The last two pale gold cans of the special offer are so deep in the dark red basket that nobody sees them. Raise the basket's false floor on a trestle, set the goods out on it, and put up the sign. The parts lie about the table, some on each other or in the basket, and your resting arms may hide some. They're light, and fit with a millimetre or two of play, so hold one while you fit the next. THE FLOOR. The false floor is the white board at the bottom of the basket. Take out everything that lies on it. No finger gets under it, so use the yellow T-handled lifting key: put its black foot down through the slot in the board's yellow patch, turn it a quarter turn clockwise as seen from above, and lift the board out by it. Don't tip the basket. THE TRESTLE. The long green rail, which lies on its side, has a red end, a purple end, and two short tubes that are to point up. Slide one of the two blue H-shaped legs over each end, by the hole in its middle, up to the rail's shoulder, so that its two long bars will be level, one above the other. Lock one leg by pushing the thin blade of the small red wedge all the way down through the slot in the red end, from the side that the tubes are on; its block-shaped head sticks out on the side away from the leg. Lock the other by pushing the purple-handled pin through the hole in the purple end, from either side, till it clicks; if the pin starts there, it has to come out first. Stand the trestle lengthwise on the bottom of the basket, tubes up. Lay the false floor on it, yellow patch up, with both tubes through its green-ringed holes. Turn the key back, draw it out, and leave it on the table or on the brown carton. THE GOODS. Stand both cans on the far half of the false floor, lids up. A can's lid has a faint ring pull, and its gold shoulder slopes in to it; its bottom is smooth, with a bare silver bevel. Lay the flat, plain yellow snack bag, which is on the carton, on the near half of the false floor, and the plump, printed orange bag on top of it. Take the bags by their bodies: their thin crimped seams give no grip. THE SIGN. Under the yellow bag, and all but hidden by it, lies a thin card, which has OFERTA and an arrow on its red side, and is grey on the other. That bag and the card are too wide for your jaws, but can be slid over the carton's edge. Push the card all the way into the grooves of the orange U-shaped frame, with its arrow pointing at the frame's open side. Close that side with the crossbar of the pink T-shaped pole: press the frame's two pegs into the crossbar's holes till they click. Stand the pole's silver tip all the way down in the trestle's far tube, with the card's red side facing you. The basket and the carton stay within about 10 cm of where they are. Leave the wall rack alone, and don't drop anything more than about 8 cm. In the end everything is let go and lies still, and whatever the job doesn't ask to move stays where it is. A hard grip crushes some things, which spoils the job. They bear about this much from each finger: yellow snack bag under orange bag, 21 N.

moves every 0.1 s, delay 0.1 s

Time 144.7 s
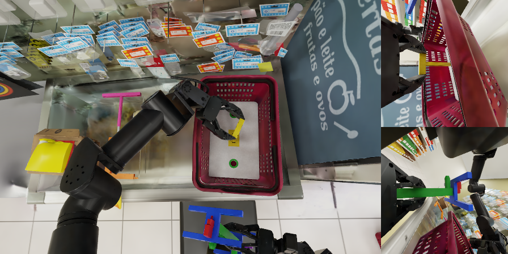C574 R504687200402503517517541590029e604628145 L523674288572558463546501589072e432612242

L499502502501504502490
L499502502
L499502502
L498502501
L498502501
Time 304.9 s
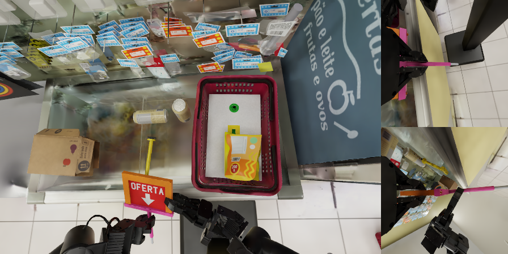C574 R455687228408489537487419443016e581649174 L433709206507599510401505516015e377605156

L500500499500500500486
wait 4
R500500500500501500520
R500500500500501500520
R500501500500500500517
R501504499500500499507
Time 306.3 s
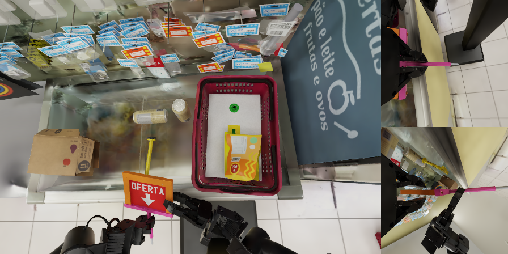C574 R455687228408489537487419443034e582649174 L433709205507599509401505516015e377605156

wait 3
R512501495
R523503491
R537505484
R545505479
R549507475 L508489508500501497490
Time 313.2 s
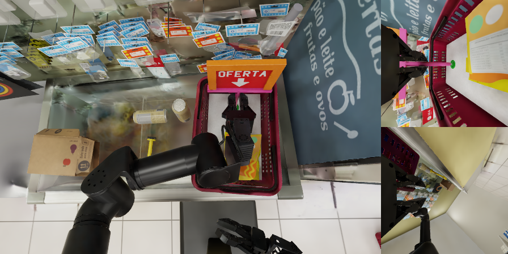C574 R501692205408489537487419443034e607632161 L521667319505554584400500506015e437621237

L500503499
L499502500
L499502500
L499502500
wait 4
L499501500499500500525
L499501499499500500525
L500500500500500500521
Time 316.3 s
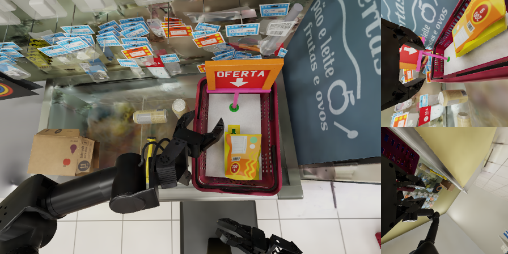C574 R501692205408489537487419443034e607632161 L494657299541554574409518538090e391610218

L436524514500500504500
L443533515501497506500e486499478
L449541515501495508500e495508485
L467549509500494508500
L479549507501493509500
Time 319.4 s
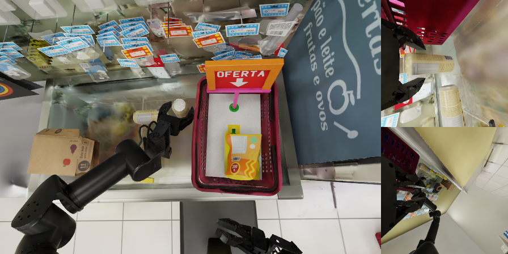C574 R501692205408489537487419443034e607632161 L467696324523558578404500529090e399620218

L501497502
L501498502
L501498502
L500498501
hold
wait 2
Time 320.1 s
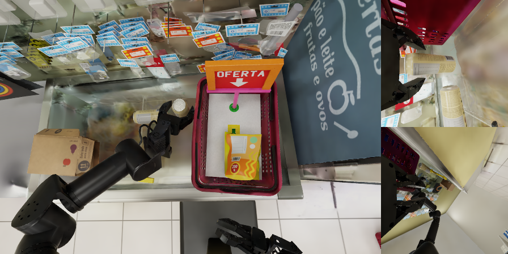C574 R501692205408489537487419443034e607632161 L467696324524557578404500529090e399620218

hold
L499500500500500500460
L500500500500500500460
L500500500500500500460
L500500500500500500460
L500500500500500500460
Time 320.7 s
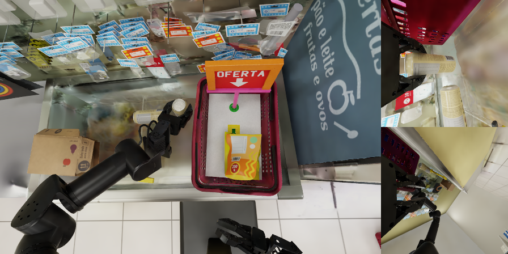C574 R501692205408489537487419443034e607632161 L467696324524557578404500529064e399620218

L500500500500500500460
L500500500500500500460
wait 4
L499487500
L498473500
L491450501
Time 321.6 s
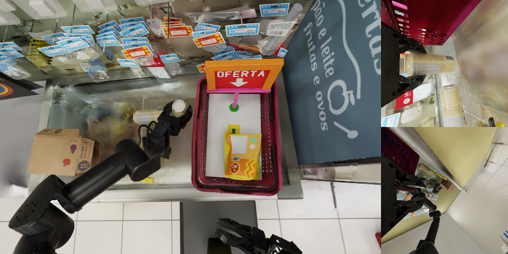C574 R501692205408489537487419443034e607632161 L467694323524559577404500530064e397618218

L485434500502501499490
L487429493500503501490
L492430486498503502490
L507430484498503502490
L516432484498503503490
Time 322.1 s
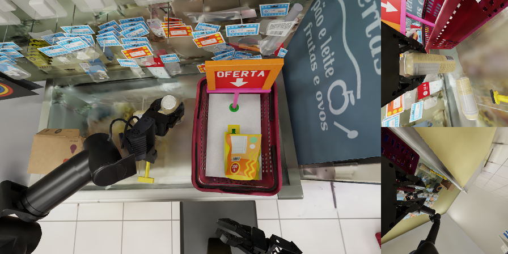C574 R501692205408489537487419443034e607632161 L463667315525564573406500533064e387605216

L530436485498504503490
L538438487499504502490e517490525
L550445489500504500490e527496531
L556452491500503499490
L562463492501504499490
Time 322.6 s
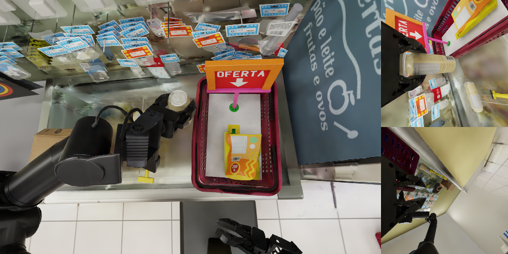C574 R501692205408489537487419443034e607632161 L479641307525570567407498537064e393598226

L565468494503504498490
L568481494503503497490
L569489495504503497490
L569501496505503497490e550519517
L569508496506503496490e551524511
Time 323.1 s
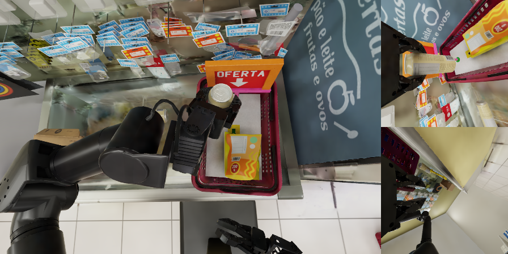C574 R501692205408489537487419443034e607632161 L511630306530565570409498541064e413599240

L562523494504503495490
L555532494503503496490
L533541497
L517544499500502499490
L504549503
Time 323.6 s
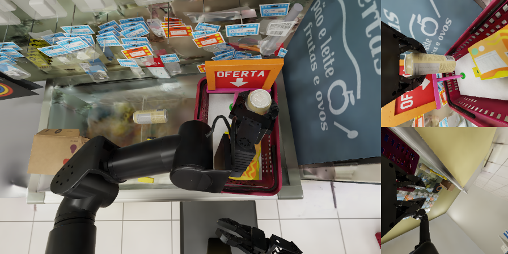C574 R501692205408489537487419443034e607632161 L535643306536557574410500544064e431610242

L501553504
L499543502
L499529501
L502511500
L502503500
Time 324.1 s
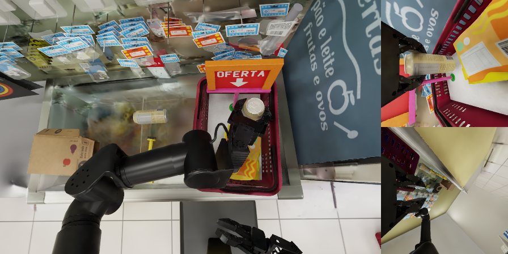C574 R501692205408489537487419443034e607632161 L535662308536558573410499544064e431617239

L503498500
L502498500
L502498500
L502498500
L502499500
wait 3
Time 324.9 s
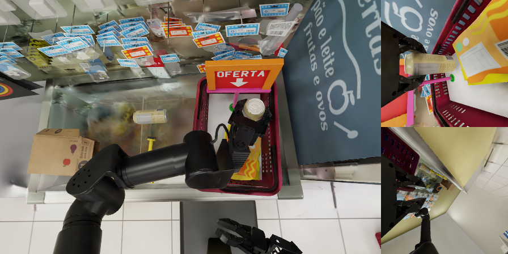C574 R501692205408489537487419443034e607632161 L535663308536558573410500544064e432618238

hold
L500506501
L500513502
L499517500
L499516498
L500512498
L500510499
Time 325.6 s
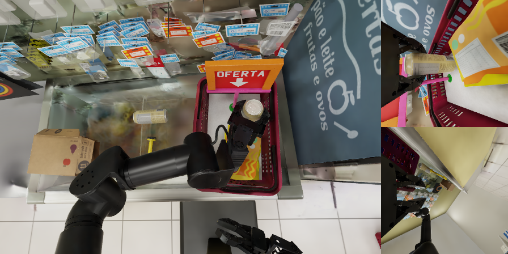C574 R501692205408489537487419443034e607632161 L535668309536557574410500544064e432619237

L500506499
L500503499
hold
hold
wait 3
L500500500500500500518
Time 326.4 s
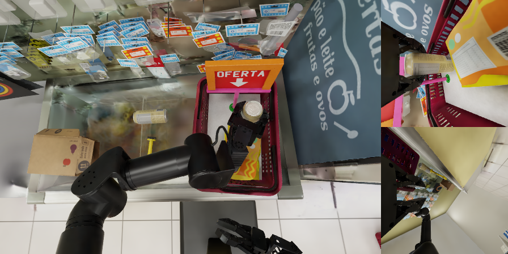C574 R501692205408489537487419443034e607632161 L535670309536557573410500544064e432620237

L500500500500500500518
L500500499500500500515
L499501499500500500507
hold
L499502500
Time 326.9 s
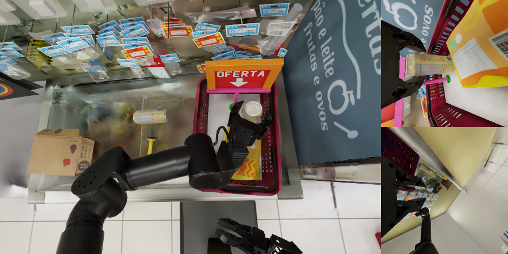C574 R501692205408489537487419443034e607632161 L536669309537557574410500544080e432620237

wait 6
L495489491
L490479482
L486467474499499499500
L481460470498497498500
L473467478494494494500
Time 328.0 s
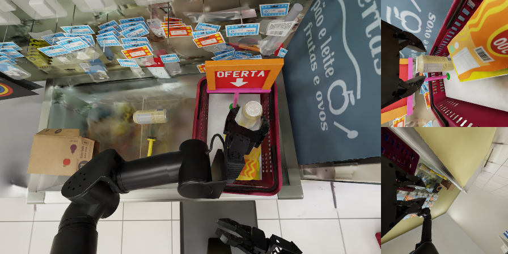C574 R501692205408489537487419443034e607632161 L531661300535559573409501542080e426620235

L464480487490491491500
L447496497487487487500
L438504501485485484500
L431514506483484484500
L432517508483485483500e451500457
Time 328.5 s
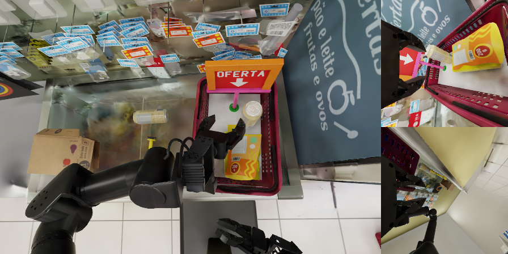C574 R501692205408489537487419443034e607632161 L509655295536565567407529521081e406619225

L432522511483484484500e457496459
L433526511482483484500
L435528512481483486500
L434529513480482487500
L437529514480481488500
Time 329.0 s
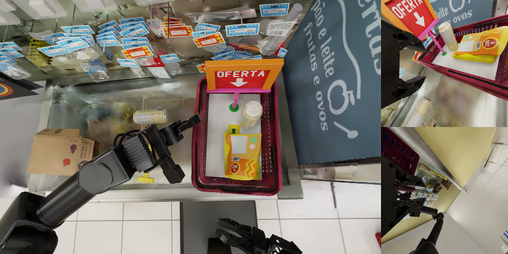C574 R501692205408489537487419443034e607632161 L478666298541574554420557482081e388616208

L437530514481480489500
L440531514481480490500
L440532513481479492500
L442532514482477493500e504508498
L443532514483476493500e507511501
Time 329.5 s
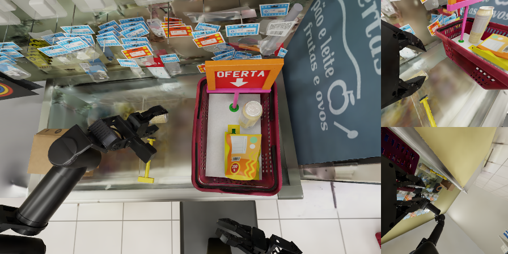C574 R501692205408489537487419443034e607632161 L447682304538583541447556437081e384614203

L447534512484475493500
L447533512485474494500
L453529512487475494500
L458525512489476494500
L476513510493483495500
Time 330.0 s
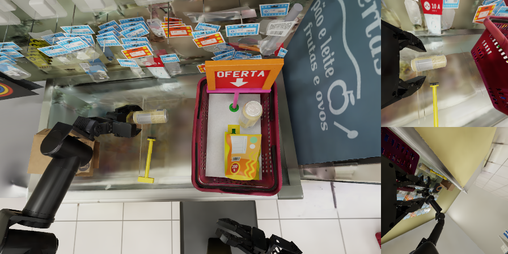C574 R501692205408489537487419443034e607632161 L419700309531589534489539408081e388618205

L490504507497489495500
L500498505499495497500
L500498502
L503498501
L503498502
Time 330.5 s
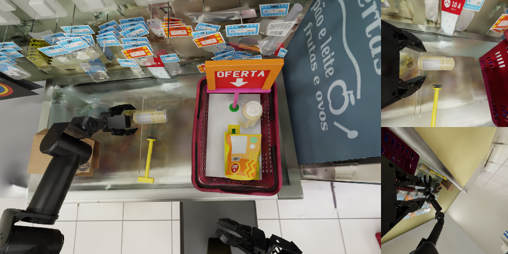C574 R501692205408489537487419443034e607632161 L413702310530589533504534406081e390620207

L503498501
L503498501
L502498501
L501499501
hold
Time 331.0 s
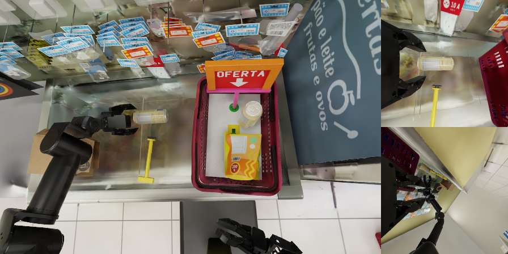C574 R501692205408489537487419443034e607632161 L414702310531589533504534406081e391620207

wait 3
L506515507501501500500
L512530513
L514530510
L511520508
L507515507
L507516506
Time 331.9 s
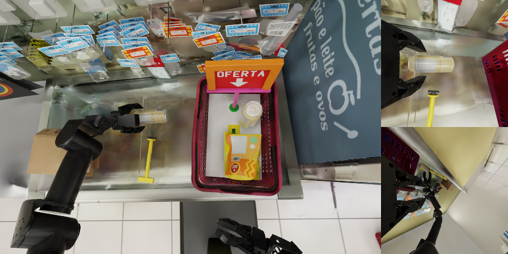C574 R501692205408489537487419443034e607632161 L418713315531589534503535406081e398623214

L506513505
L504509504
L503508503
L503508503
L502505502
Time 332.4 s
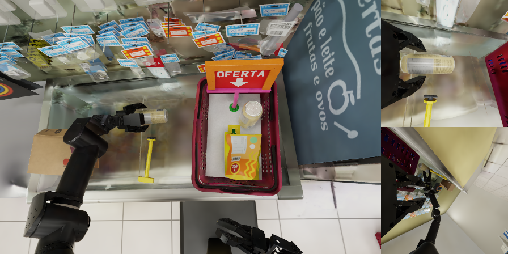C574 R501692205408489537487419443034e607632161 L420718317531589534503535406081e404625218

L501501501
hold
hold
L498502499
L498502499
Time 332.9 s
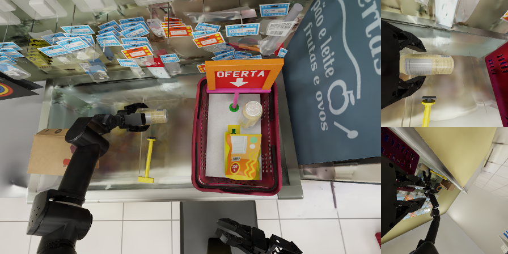C574 R501692205408489537487419443034e607632161 L421719318531589534503535406081e405625220

hold
hold
hold
L500500500500501500460
L500500500500501500460
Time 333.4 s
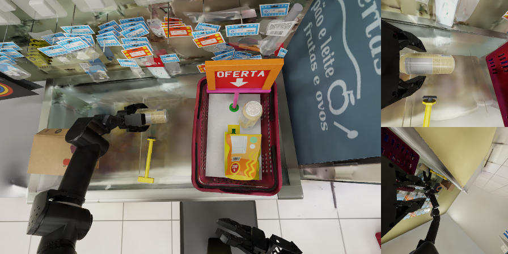C574 R501692205408489537487419443034e607632161 L420719317531589534503535406077e405625220

L500500501500500500460
L501500500500500499460
L501500500500500499460
L501500500500500500460
hold
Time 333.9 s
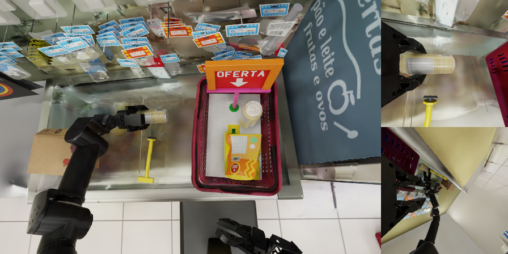C574 R501692205408489537487419443034e607632161 L420719317531589534502535406064e405624220

hold
hold
hold
hold
L500487500
L500474500
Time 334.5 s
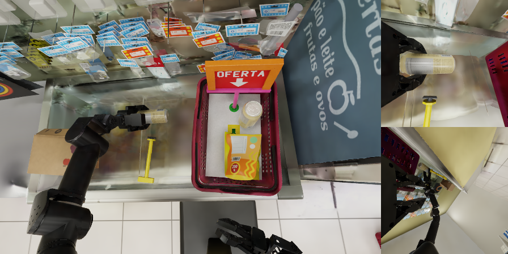C574 R501692205408489537487419443034e607632161 L421719317531589533502534406064e404624219

L503455501508507503490
L505444499515514507490
L513440494520519510490
L519441491522520512490
L527444487523522512490
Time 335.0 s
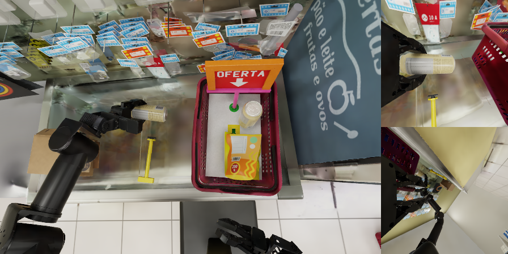C574 R501692205408489537487419443034e607632161 L426694317529584546478553418064e389619207

L531445487524522512490
L533447486523522512490
L535449486523521512490
L536451487524521512490e489487486
L539453487524522512490e492490490
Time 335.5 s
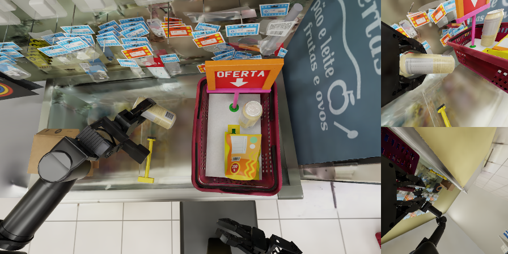C574 R501692205408489537487419443034e607632161 L443667311534567566438569462064e379609197

L541457486523522512490
L543459487523521512490
L546461489523522512490
L550463489523522512490
L555466492523522511490
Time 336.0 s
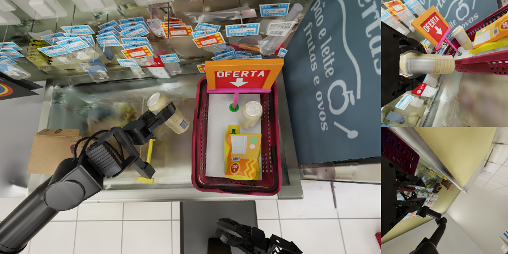C574 R501692205408489537487419443034e607632161 L465648305548548573418554518064e378606196

L560470492523523511490
L565476496522523511490
L569480498522523511490
L564486502520522509490
L557491504518520508490
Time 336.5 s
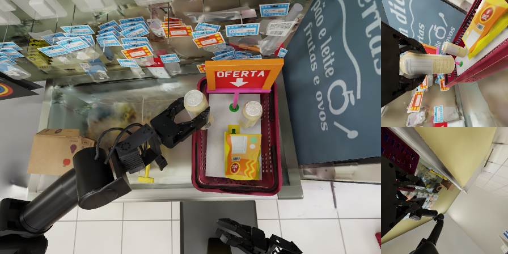C574 R501692205408489537487419443034e607632161 L495639303568535565427518566064e386613207

L535494505513513506490e520509519
L520493502509509503490e511505510
L507494502505504501490
L502495502
L502495501
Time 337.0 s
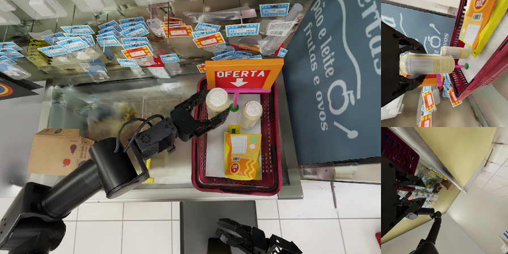C574 R501692205408489537487419443034e607632161 L507638304576532557440500580064e393616215

L502495501
L502496501
L501496501
L501496501
L501498501
L500498500
hold
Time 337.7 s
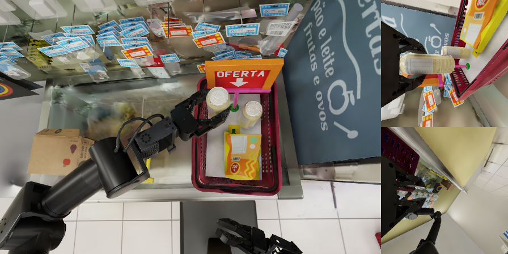C574 R501692205408489537487419443034e607632161 L508637304576531557440500580064e393616215

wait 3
L503510501
L506520502
L508530499
L509531498
L506536500
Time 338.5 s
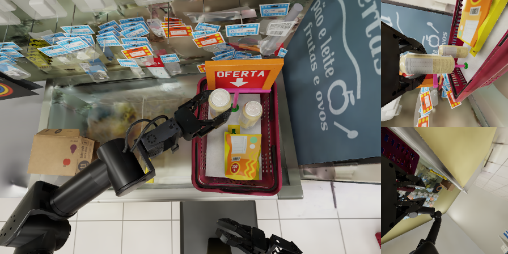C574 R501692205408489537487419443034e607632161 L510644305576530558440499580064e395619215

L504541501
L503545501
L504544500
L503537500
L502531499
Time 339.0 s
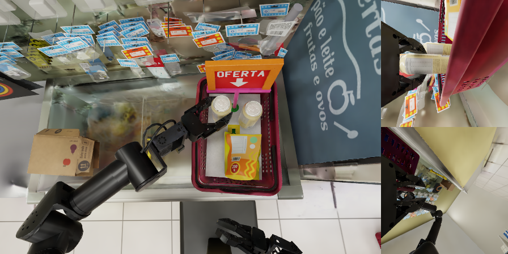C574 R501692205408489537487419443034e607632161 L511662307576530558440499580064e400626213

L502522499
L502517498
L502512497
L502510497
L502507498
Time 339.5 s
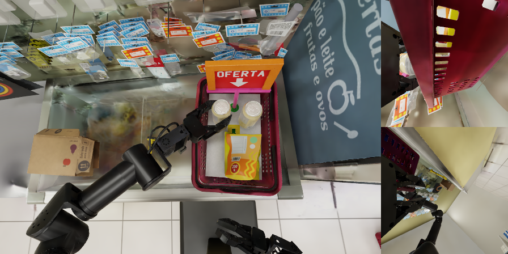C574 R501692205408489537487419443034e607632161 L511670308576531558440499580064e402628212

L502504498
L502502498
L501502498
L501502498
L502502498
L501502498
L501501499
hold
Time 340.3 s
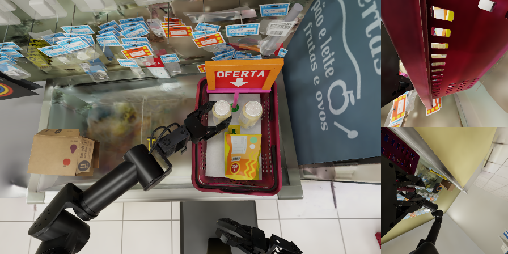C574 R501692205408489537487419443034e607632161 L511671307576531557440500580064e403629212

hold
L500501499500500500518
L500501500500500500518
L500501500500500500516
L499502500499500500507
L499502500
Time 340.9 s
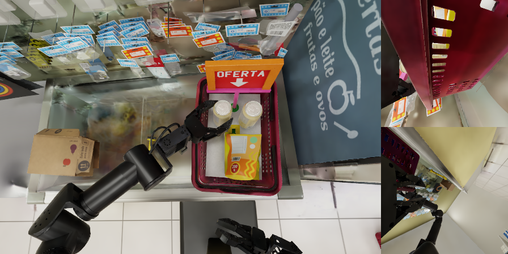C574 R501692205408489537487419443034e607632161 L512671307576530557440500580080e403629212

hold
hold
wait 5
L489492492
L478484484
L471482483
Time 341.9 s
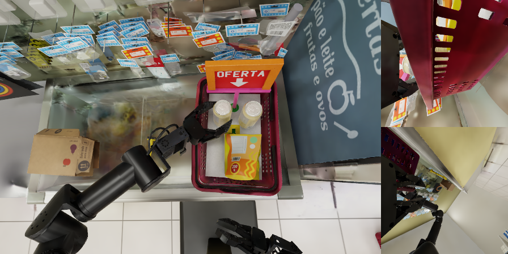C574 R501692205408489537487419443034e607632161 L510669305577530557440501580080e400627211

L471483482
L466479478
L461475475
L458475474
L458475473
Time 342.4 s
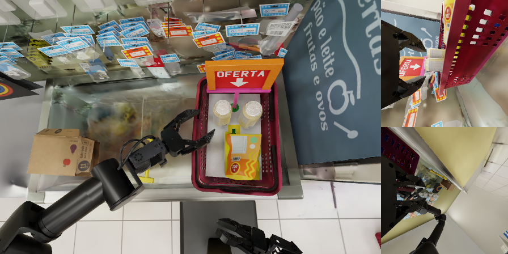C574 R501692205408489537487419443034e607632161 L494657294577530557440501580080e384615200

L458476472
L459476472
L474488483
L489499494
L499501498
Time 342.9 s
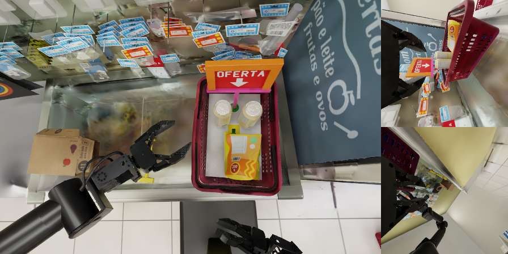C574 R501692205408489537487419443034e607632161 L478646282576530557440500580080e372596188

hold
hold
hold
hold
hold
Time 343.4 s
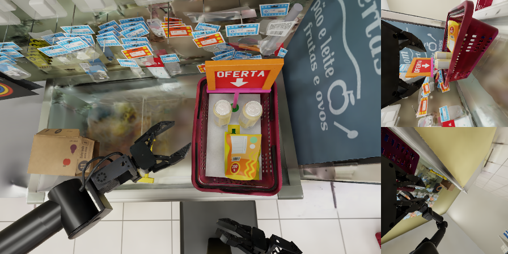C574 R501692205408489537487419443034e607632161 L478646282576531557440500580080e372596188

hold
hold
hold
hold
hold
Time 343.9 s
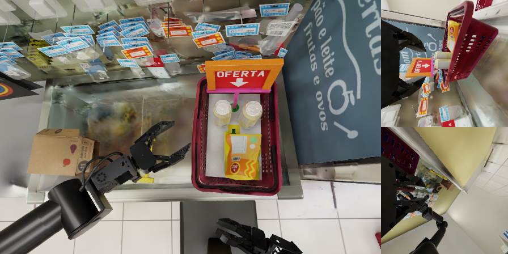C574 R501692205408489537487419443034e607632161 L478646282576531557440500580080e372596188

hold
hold
